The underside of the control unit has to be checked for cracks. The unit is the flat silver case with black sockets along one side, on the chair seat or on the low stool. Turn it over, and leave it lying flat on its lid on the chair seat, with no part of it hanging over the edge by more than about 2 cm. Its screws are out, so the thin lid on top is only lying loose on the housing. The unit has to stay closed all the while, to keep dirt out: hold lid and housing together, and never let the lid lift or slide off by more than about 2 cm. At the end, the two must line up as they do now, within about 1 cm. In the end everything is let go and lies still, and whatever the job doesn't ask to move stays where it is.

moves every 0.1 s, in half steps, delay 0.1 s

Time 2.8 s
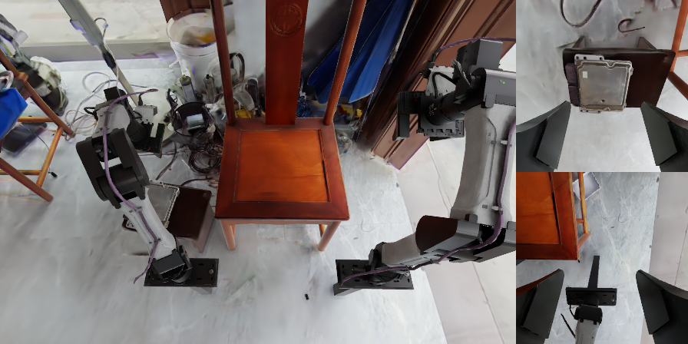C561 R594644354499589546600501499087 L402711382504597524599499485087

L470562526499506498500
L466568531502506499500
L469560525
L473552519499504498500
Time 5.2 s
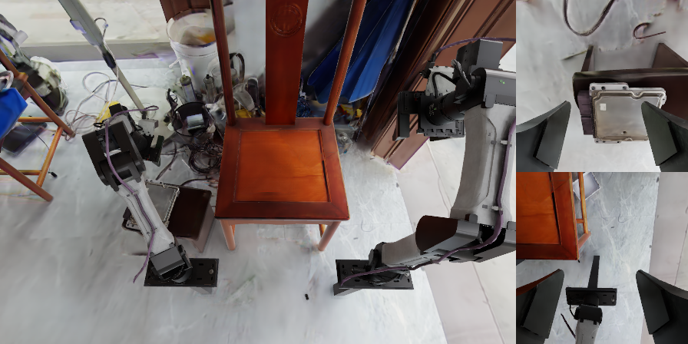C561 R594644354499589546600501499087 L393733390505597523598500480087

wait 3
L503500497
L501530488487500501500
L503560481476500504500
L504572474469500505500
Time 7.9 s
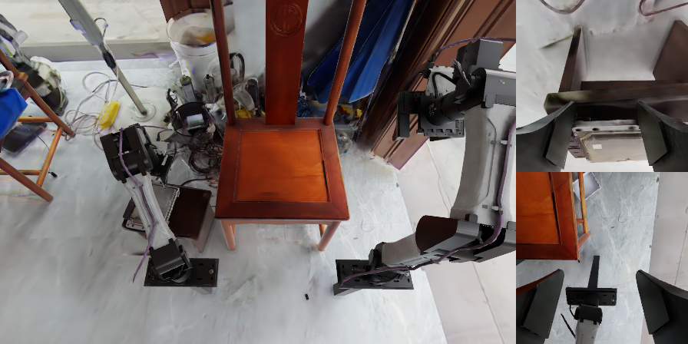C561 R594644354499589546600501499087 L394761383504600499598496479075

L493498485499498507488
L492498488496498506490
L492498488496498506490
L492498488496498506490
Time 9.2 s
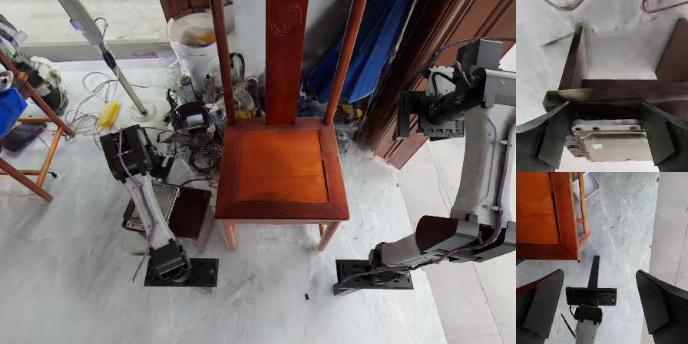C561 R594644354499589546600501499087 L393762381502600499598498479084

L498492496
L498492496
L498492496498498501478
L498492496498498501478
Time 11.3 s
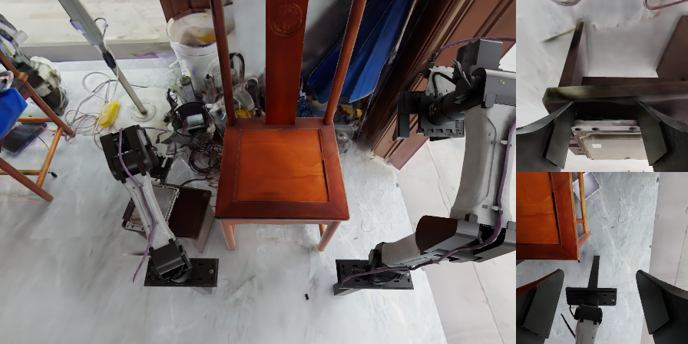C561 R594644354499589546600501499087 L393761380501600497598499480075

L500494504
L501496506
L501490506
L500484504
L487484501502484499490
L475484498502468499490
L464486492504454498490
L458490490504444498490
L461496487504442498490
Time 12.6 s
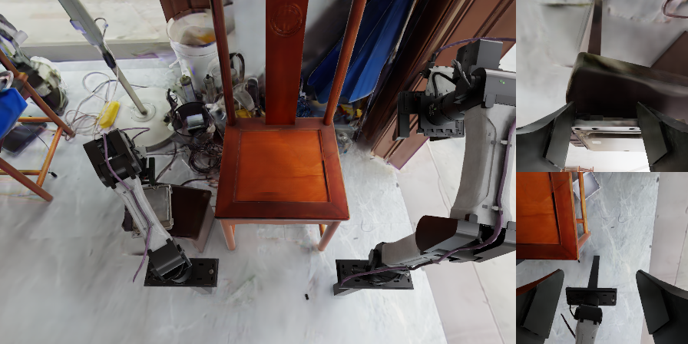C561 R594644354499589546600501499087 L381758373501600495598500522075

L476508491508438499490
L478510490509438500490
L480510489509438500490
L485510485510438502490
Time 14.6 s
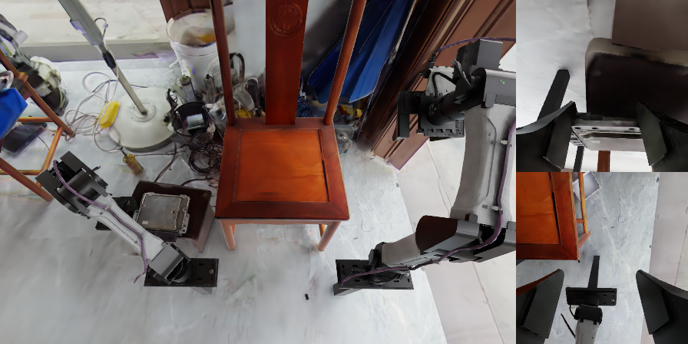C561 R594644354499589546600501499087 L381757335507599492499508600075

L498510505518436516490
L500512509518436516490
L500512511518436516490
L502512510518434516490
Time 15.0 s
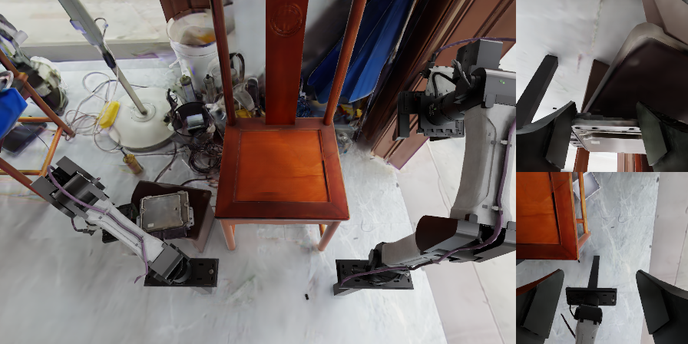C561 R594644354499589546600501499087 L386757329508599492472510596075

L503512512518434516490
L504512514518434516490
L505512515519434518490
L506510519519432518490
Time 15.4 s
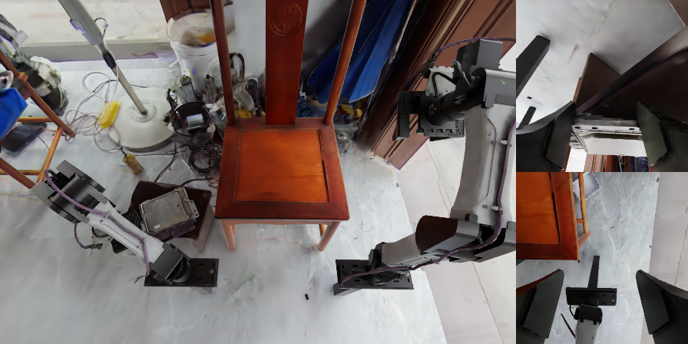C561 R594644354499589546600501499087 L393757324507599492448510585075

L507510521519432518490
L491518528518448516490
L476524535518464516490
L466522542520478515514
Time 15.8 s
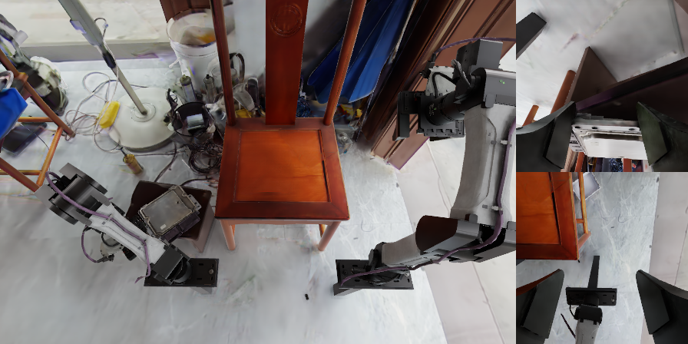C561 R594644354499589546600501499087 L398757321506600493430509571075

L471520537519484513513
L481520531517488508511
L487518525513494505500
L489518525513496505500
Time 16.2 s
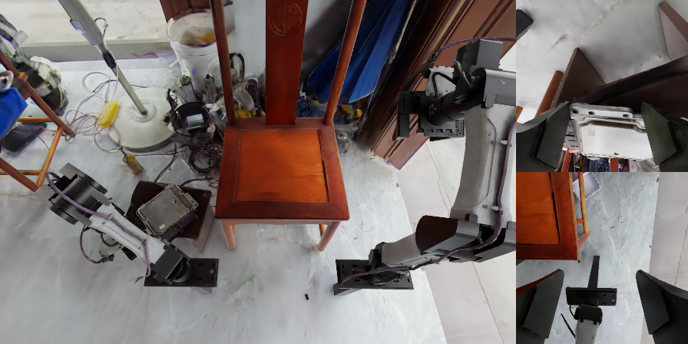C561 R594644354499589546600501499087 L396758323503600495426505567087

L491518524513498505500
L482512514513498505500
L473504503513498505500
L466466493511498506500
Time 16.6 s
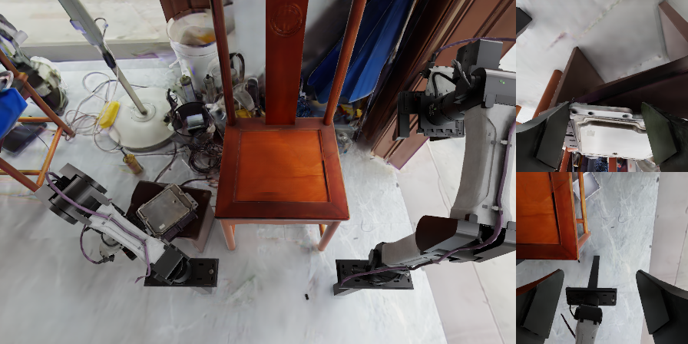C561 R594644354499589546600501499087 L395758323504600497424505565087

L461430487508502507500
L467432495506506508500
L480452500505510506500
L499484498500510500500
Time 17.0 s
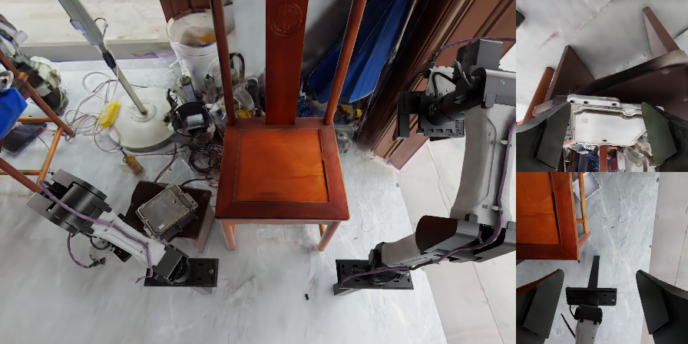C561 R594644354499589546600501499087 L389749322499600502422498563087

L508498494498508496500
L505498498499508498500
L502498499500508500500
L500498500500506500500
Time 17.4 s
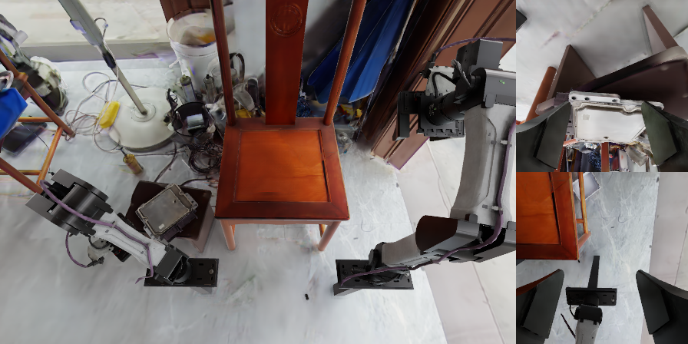C561 R594644354499589546600501499087 L390749322500600501424500565087

hold
hold
L496498502
L496498502
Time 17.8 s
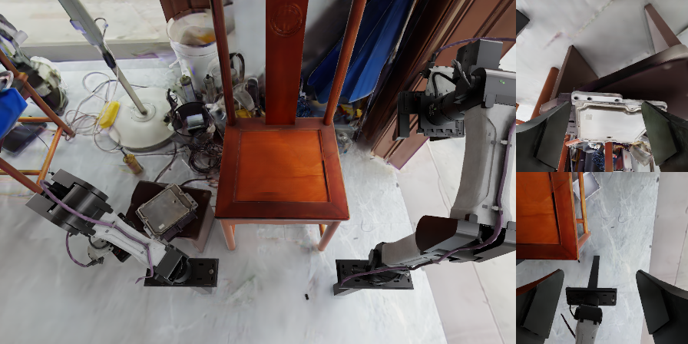C561 R594644354499589546600501499087 L391749321501600501425500566087

L495498502
L495498502
L496498502
hold
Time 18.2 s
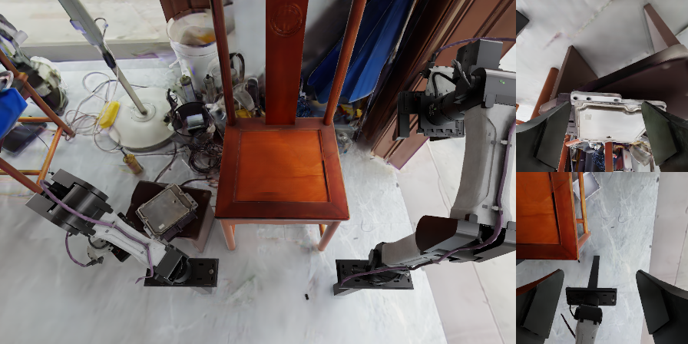C561 R594644354499589546600501499087 L390749322500600501425500566087

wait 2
L490490498510514502500
L481480493519526503500
L474474492528538503495
L474472496531546506495
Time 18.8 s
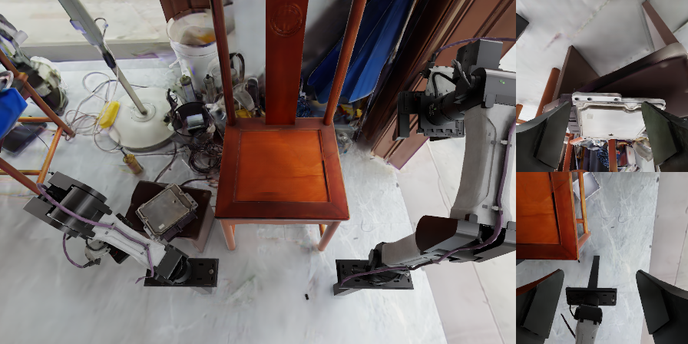C561 R594644354499589546600501499087 L388748320501600506429496571086

L480474505533552505494
L486474508534556507500
L489476509536556506500
L491476509536556506500
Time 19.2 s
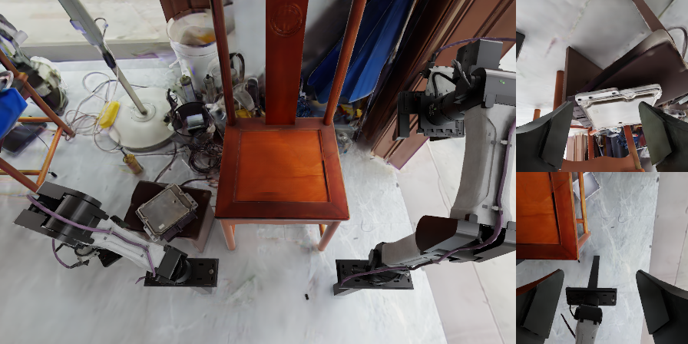C561 R594644354499589546600501499087 L385744319502598521447483583081

L495478509536554506494
L500482511536554506494
L507488510535554504494
L511492510534554502500
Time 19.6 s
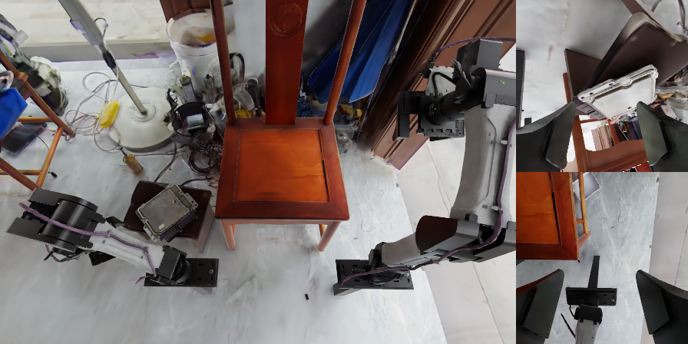C561 R594644354499589546600501499087 L382740319504594535470468590074

L514496511534554502500
L522502510535554500500
L526502508534552498494
L526502508537552499494
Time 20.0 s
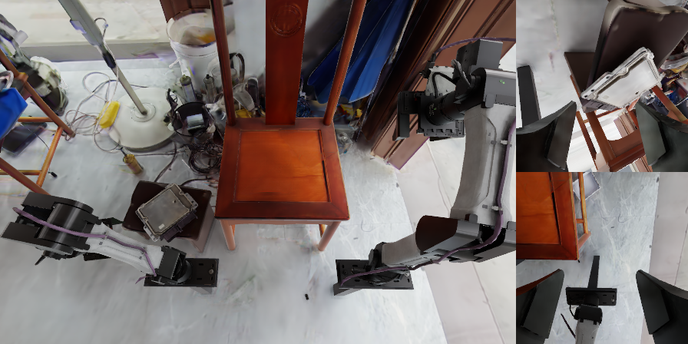C561 R594644354499589546600501499087 L381739320510588546494454589071

L526502510537550499494
L527502512537550499500
L530502513537550499500
L532500512537550499500
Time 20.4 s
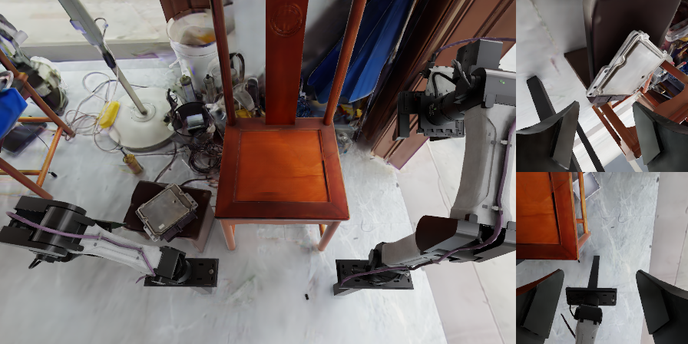C561 R594644354499589546600501499087 L381738321519581555517442580066

L534500511539548498494
L535500510539548498494
L535500510538546496494
L537500510538546496500
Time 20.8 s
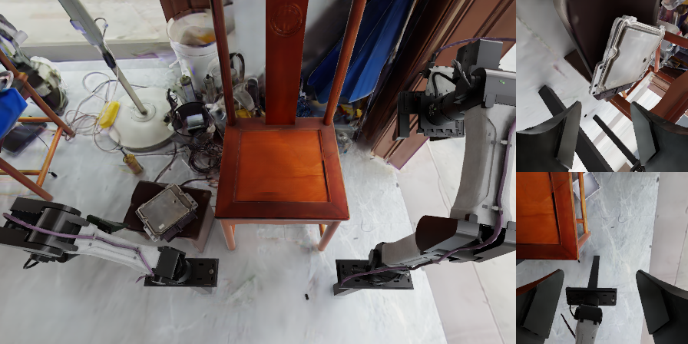C561 R594644354499589546600501499087 L382737322530574560537433564060

L538498511540546495495
L541498512540546495500
L542498512539546494495
L545496513539548494500
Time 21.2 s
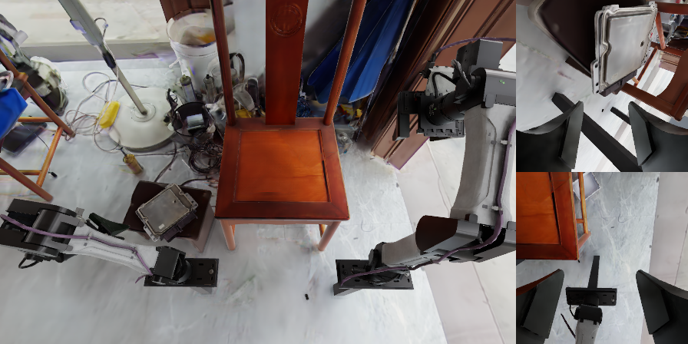C561 R594644354499589546600501499087 L383737322541566563553427543054

L542496512531534491500
L542496512520520487500
L540498511512510484500
L535500509508504483500
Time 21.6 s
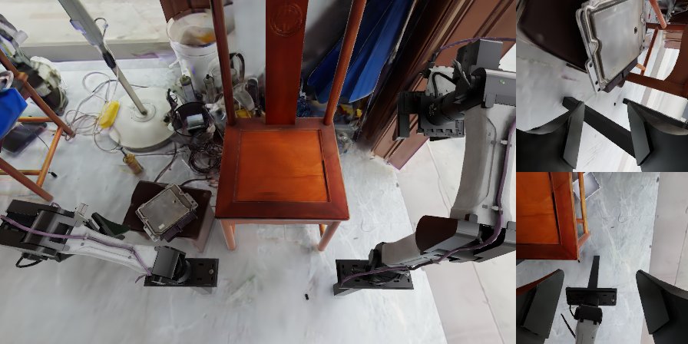C561 R594644354499589546600501499087 L384736322548561563560425527053

L531504510506502484500
L529504511506500484500
L526504508502500486500
L516500506502500490500
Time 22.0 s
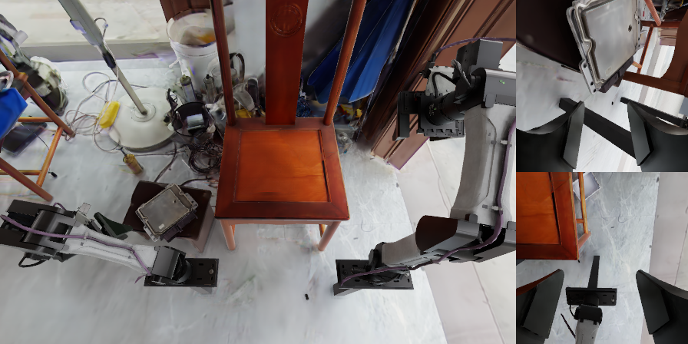C561 R594644354499589546600501499087 L386736323551558564557422525053

L508498503
hold
hold
hold
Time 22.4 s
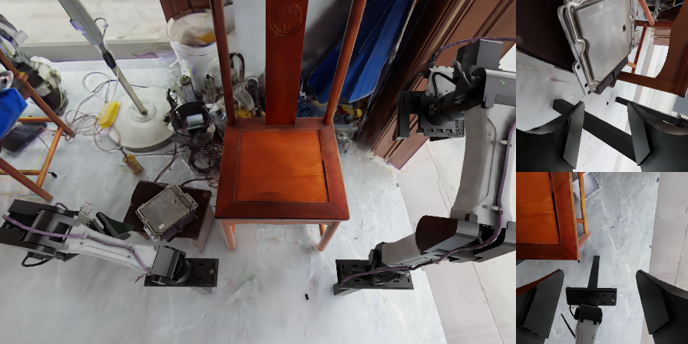C561 R594644354499589546600501499087 L388736324553555564555420524053

hold
L508502514487504510505
L518500529474510520505
L522500540464514532508
L505496546460514547505
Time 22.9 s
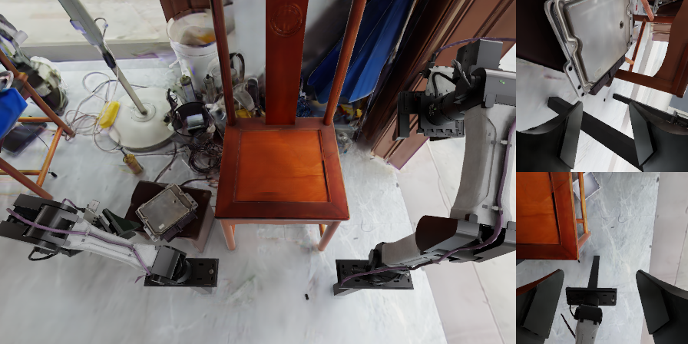C561 R594644354499589546600501499087 L396736327558559556555421527059

L487502543459508556509
L483508540460504557506
L485516540460500557509
L484518542461500559506
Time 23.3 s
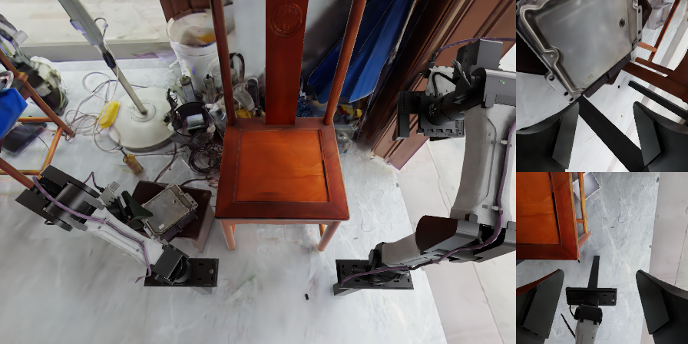C561 R594644354499589546600501499087 L402736334551578536572439533069

L483518545462498563509
L480518548466498566505
L483522549469496567508
L482524552471496568506
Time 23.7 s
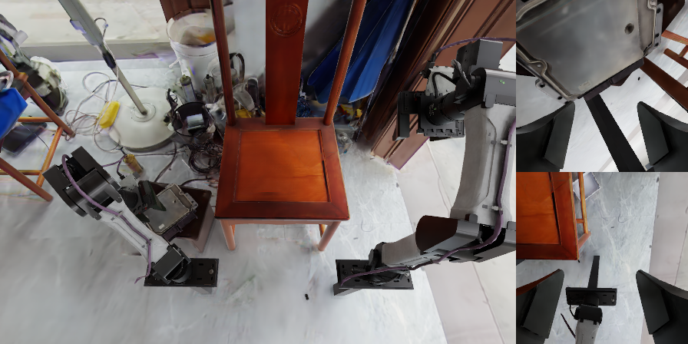C561 R594644354499589546600501499087 L408740340536592513585462535078

L484526551476494568509
L481528550480492564506
L476526544488490556500
L466534533495488544500
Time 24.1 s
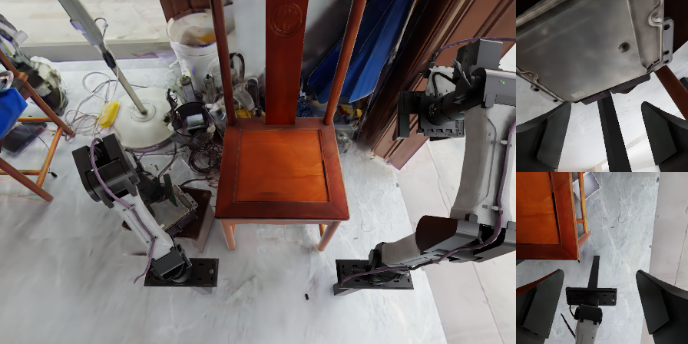C561 R594644354499589546600501499087 L415743345516599497593486533087

L454534529504486533500
L450528531510486528500
L454526534513490525500
L456522535514490522500
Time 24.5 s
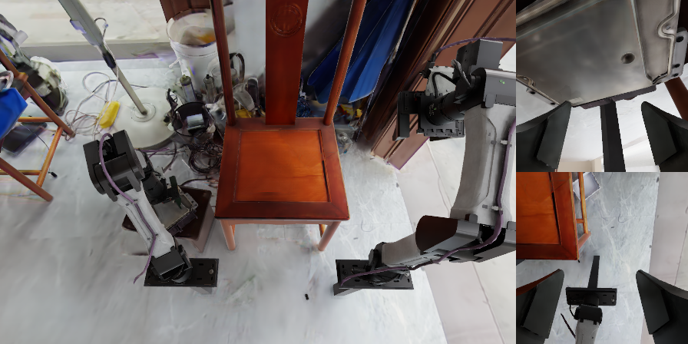C561 R594644354499589546600501499087 L414748345511599494593492535087

L459518531513492520500
L460518529512492521500
L460516529512492521500
L462518528511492519500
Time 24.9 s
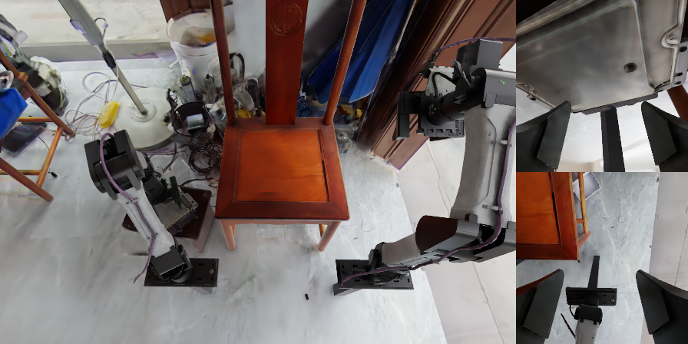C561 R594644354499589546600501499087 L414750345510599494593493535087

L462518528511492519500
L462516528513492518500
L461514531513492520500
L461510531513492520500
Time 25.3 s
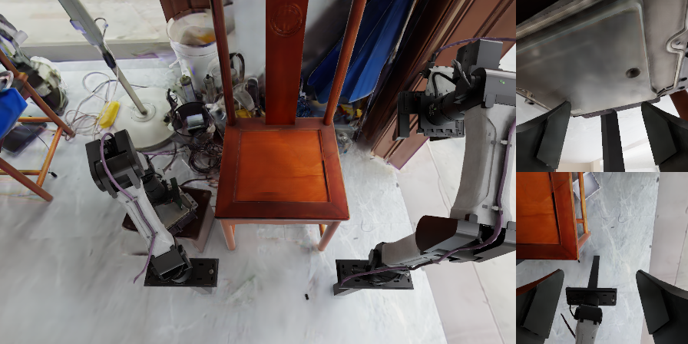C561 R594644354499589546600501499087 L414752345510599494593493535087

L462508528513492518500
L463508525511494519500
L465508524510494517500
L468506521509494516500
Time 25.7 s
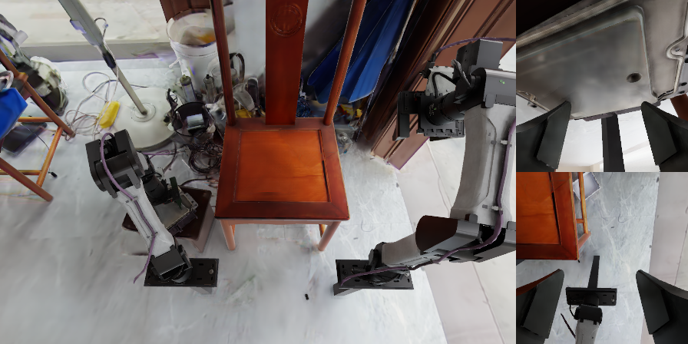C561 R594644354499589546600501499087 L412752346507600496593495536087

L475504518508494512500
L482504514506496508500
L492502510504498505500
L496500506
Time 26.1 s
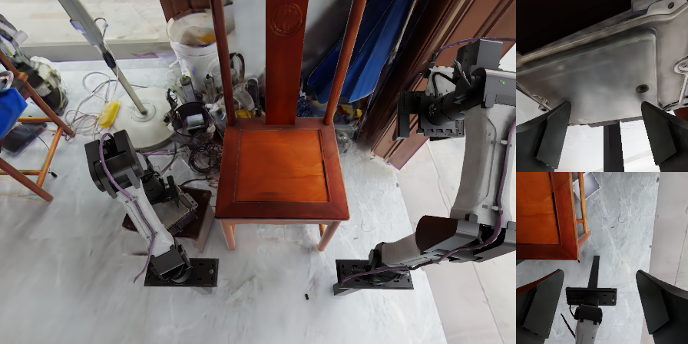C561 R594644354499589546600501499087 L409753348502600499592499538087

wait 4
L502502499
hold
hold
hold
L502514499
L502518499
L500518500
L502516499
L502514499
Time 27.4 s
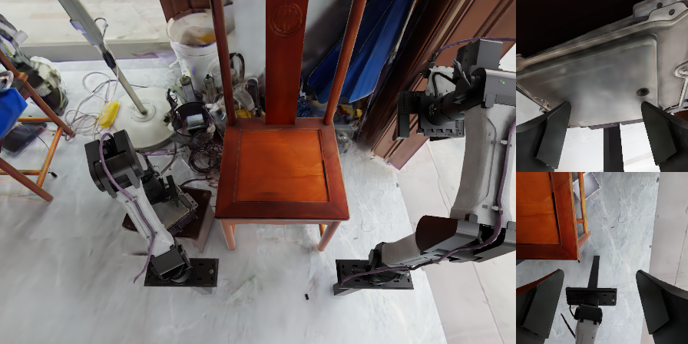C561 R594644354499589546600501499087 L409753348502600499592499539087

L502514499
L502512499
L502512499
L501512497500498500500
L502510499500496500500
L501510497500494500500
L501510497500490500500
L501508497500488500500
L499508498500486500500
L499510498500490500500
L499510498500492500500
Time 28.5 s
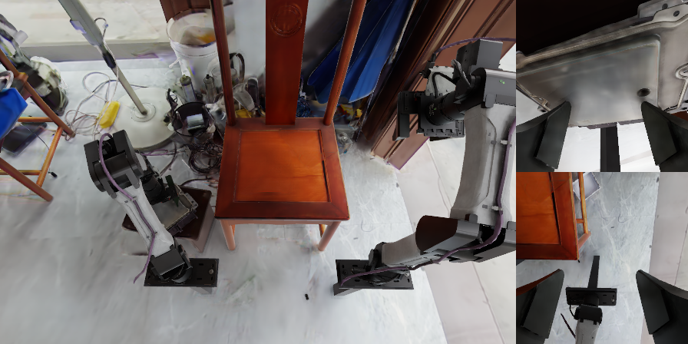C561 R594644354499589546600501499087 L409753348502600499591499542087

L500510500500494500500
L500510500
L500510500
L500510500
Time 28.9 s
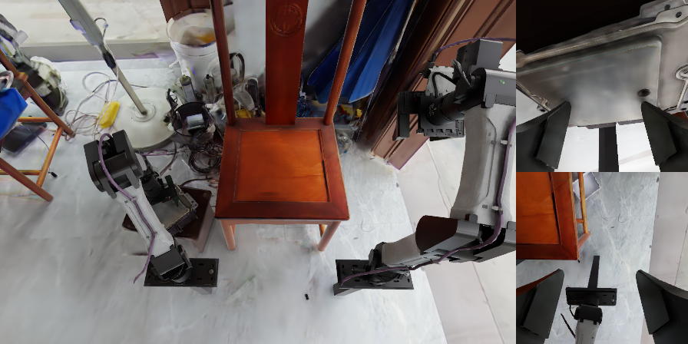C561 R594644354499589546600501499087 L409753348502600499590499543087

L500500500500500500500
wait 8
L500504500502500499500
L500506500
L500508500
L500510500
L500512500
L500514500
L500518500
L500520500499494498500
L500520500499490498500
L501520497499486498500
L501520497502482499500
L501520497502484499500
L501520497502486499500
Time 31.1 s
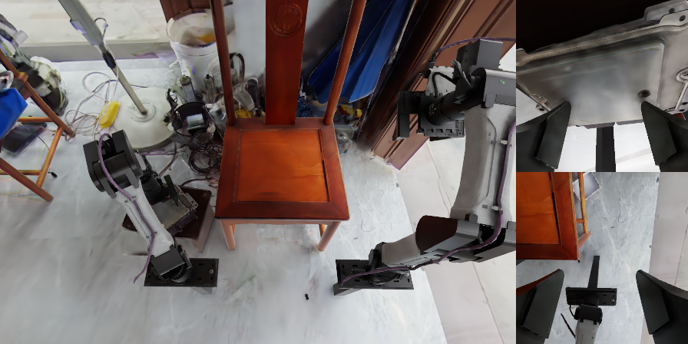C561 R594644354499589546600501499087 L409753348502600499588499547087

L502518499502490499500
L502516499502492499500
L501516497502492499500
L502516499502494499500
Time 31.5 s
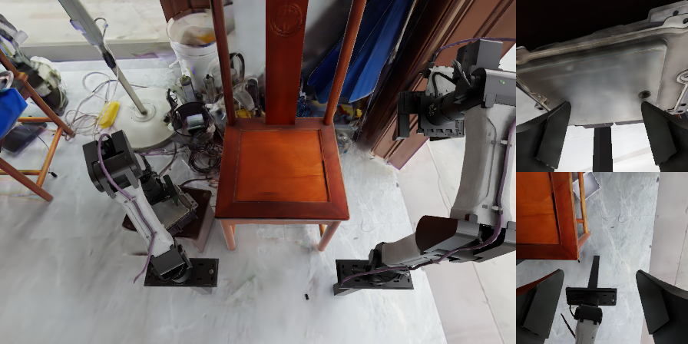C561 R594644354499589546600501499087 L409753348502600499587499549087

L501518497
L501518497
L500500500500500500500
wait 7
L501488506503500501484
L501476508503500501484
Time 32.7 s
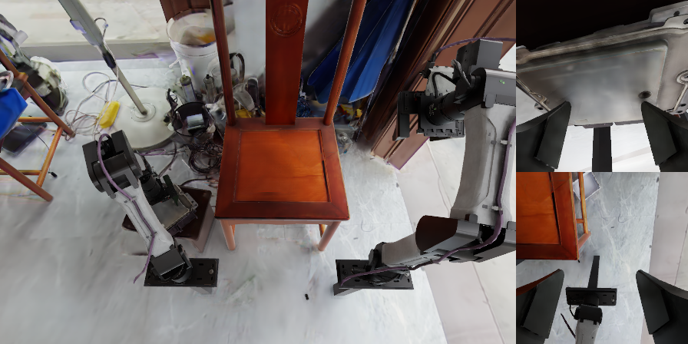C561 R594644354499589546600501499087 L408753348502600499587499549082

L507468536503500501460
L513460564503500501460
L512460560503500501460
L523472562500500500462
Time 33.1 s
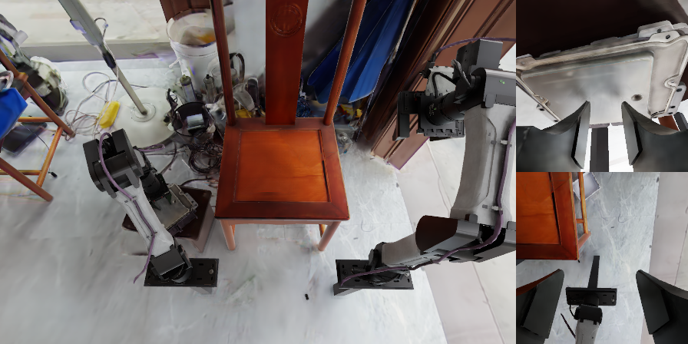C561 R594644354499589546600501499087 L407750357500600503587498549028

L535486548492498497473
L534492546491498495491
L531502541491498495500
L528508529489498496500
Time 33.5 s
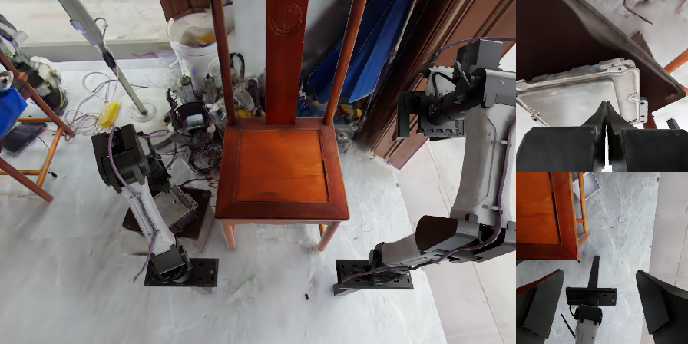C561 R594644354499589546600501499087 L410749368500600505587498549000

L524514514489498496500
L520518504489498496500
L519516494491500495500
L515514493492500497500
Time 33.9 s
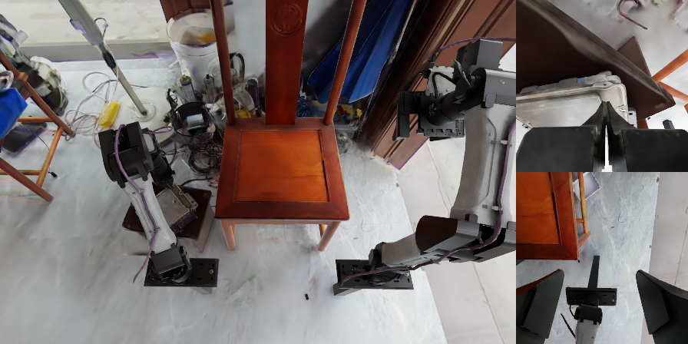C561 R594644354499589546600501499087 L411752370501600502587498550000

L515512493495502498500
L512510497
L512512497
L512512497
L508512494
L503512492
L500512489
L498512486
L497512484
L494512483
L494512483
L495512485
